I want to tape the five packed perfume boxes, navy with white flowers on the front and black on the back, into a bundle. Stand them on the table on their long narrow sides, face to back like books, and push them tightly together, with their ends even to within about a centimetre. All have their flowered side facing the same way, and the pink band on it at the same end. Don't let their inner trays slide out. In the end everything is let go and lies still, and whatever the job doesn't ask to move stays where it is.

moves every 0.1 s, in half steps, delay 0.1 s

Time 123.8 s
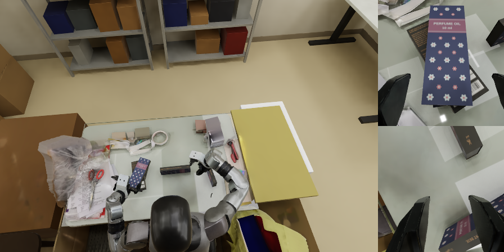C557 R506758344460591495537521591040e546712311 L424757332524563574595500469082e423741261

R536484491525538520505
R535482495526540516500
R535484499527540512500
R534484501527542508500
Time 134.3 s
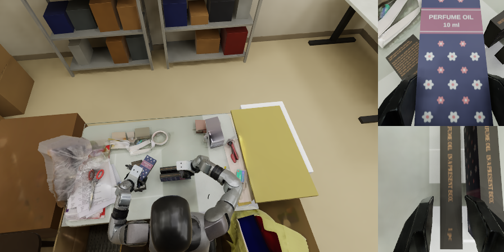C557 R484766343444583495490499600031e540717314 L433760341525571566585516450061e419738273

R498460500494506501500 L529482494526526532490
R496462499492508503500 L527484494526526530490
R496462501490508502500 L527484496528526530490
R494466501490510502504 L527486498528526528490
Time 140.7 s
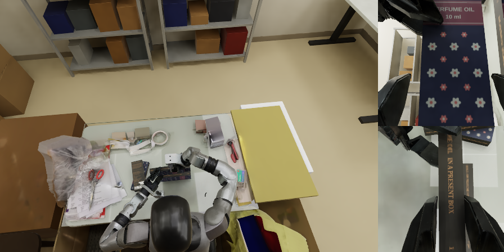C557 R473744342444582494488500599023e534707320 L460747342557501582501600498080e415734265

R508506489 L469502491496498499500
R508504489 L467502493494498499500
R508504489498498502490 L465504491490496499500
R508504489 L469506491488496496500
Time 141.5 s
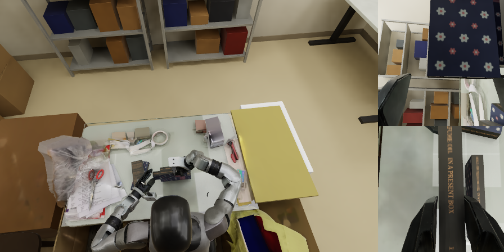C557 R476747339443582492488501599023e538708318 L450749339555510583504599486080e410728262

R505508491 L471514492467496489500
R507508491 L471514492462494484500
R507508491498500502490 L473514492458494482500
R505508491 L473514492459488480500
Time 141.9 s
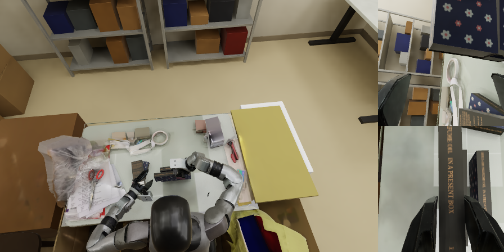C557 R478749337443582492489502599023e539709317 L445752338554522581511594467080e408723261

R503508490496500501490 L473514492459484480500
R505508491 L475512492462478480500
R505508491 L475508492464474481500
R505510491 L477508493467472479500
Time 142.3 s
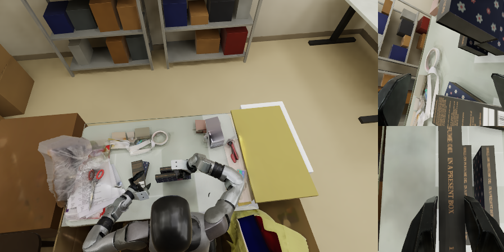C557 R479750336443582491489504599023e541710316 L441755336550536579526581447080e407719260

R505508491498500500490 L479506493469470479500
R505510491 L479506493471468479500
R507512491 L479506491471468479500
R507514491496500499490 L479506493473468480500e504502484
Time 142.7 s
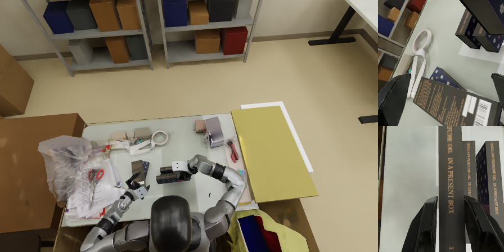C557 R480752335443582490490504599023e542711315 L438756334541545580546565440080e407717258

R507512491 L479506491475466480500e504506486
R505512493 L479506493477464480500
R507514493 L481506491477464478500
R505516493 L481508493479464479500
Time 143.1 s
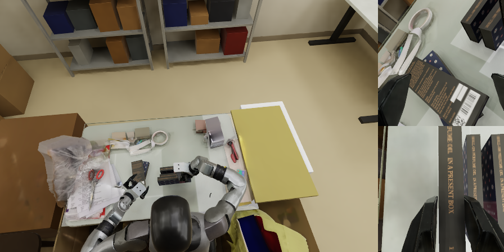C557 R481754333443582489490506599023e543712314 L435757333531552580566548443080e407718256

R507516495500500498490 L483508491481462479500
R505516495 L483508493483462479500
R505516495 L485506494485460480500
R505518497 L484506496487460480500
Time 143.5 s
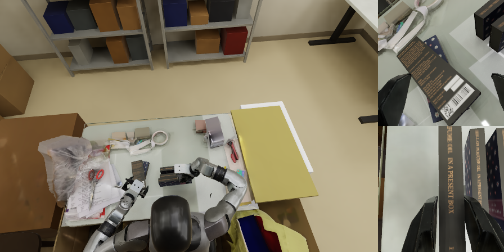C557 R482756333444582489490506599023e544713313 L433759332520557579584532456080e408721255

R504518499504500501490 L486508496487460480500
R504518501 L488508498488460482500
R504518501 L488508496488458484500
R502516500504498501490 L490510497488458486500
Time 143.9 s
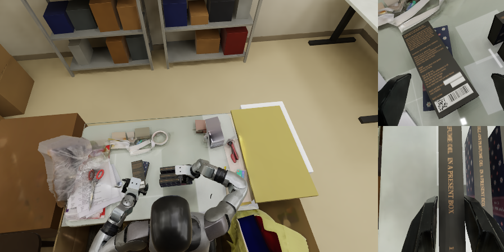C557 R483759333443582491491505599023e544715312 L431759332508561579596518477080e411727257

R502518502 L490510497488458486500
R502518500504498501490 L492510497490460486500
R502516500 L492510497492464489500e532540515
R500514498504498501490 L490510497493470491500
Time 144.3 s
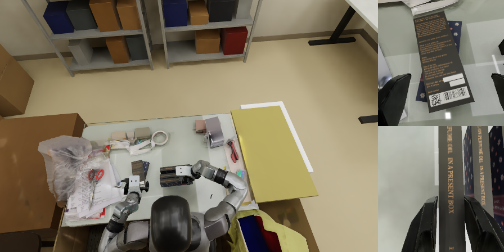C557 R483761333443582492491503600023e545716312 L430760332494564576600507502080e416735260

R500514500 L490508497495472491500
R500514498 L490508499495472491500
R500512498502498500490 L494506499497472492500
R498510498 L496504499499482496500
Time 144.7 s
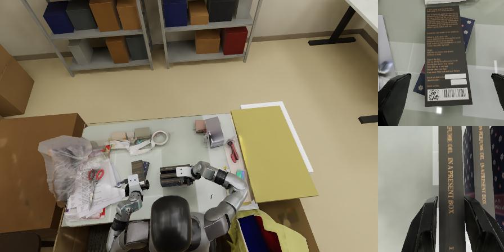C557 R484763333443582494491501600023e545716311 L429761332485567573598501519080e420740262

R498506498 L498504498498492498500
R498504498 L500504500
R499504496 L502504500
R499504496
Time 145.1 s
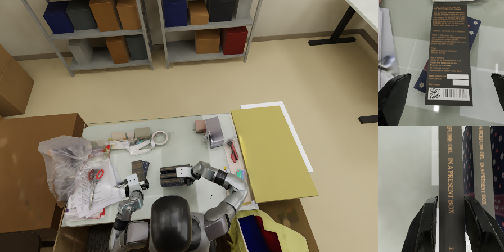C557 R484764334443582494490500600023e545717311 L429762332482568571597500525080e422741263

R499502496
hold
hold
hold
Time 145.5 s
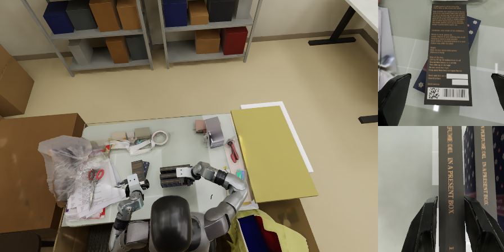C557 R484764333443582494490500600023e545717311 L429762332482568571597500525080e422741264

hold
R494514499 L493522517490502499500
R490528501 L489542535481506495500
R493534503 L488556541477504495500
R501532506 L487564532476502496500
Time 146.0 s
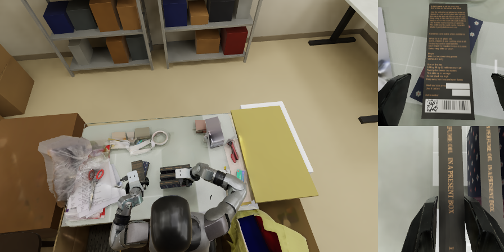C557 R482767333443582493489501599023e544719311 L428765336484572568597499524080e421741268

R503524505 L490552525484500498500
R502518502 L491538519492500501500
R502510502 L494520511
R502504502 L495508509
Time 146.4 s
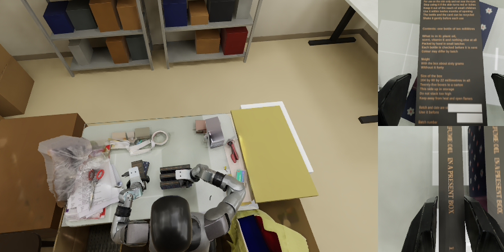C557 R482771333443582494489500599023e543721310 L427774340486578561597499523080e421740274

R502504500500502498514 L497500506502500500466
R502504500500502498508 L497496506502500500466
R502504500 L499494506502500500480
R502502498 L497494504502500502486
